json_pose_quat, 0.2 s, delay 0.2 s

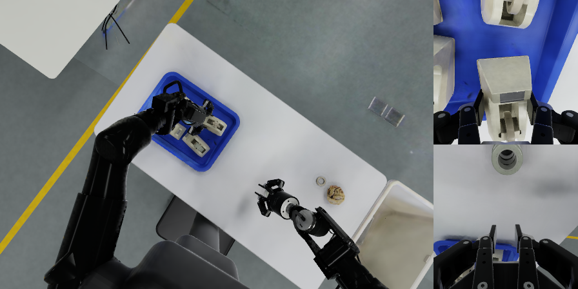R 282 -64 128, -6 42 -91, -99 -14 0, 29. L 389 248 81, 17 -27 -95, 99 7 15, 50. Camera 306 148 1003, 3 2 -100, 56 -83 0
{"right": {"position": [0.282, -0.064, 0.128], "rotation": [0.142, -0.738, 0.639, 0.162], "gripper": 0.029}, "left": {"position": [0.389, 0.248, 0.081], "rotation": [0.154, 0.682, 0.714, -0.039], "gripper": 0.050}}

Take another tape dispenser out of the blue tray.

{"left": {"position": [0.366, 0.206, 0.107], "rotation": [0.158, 0.676, 0.719, -0.033], "gripper": 0.009}}
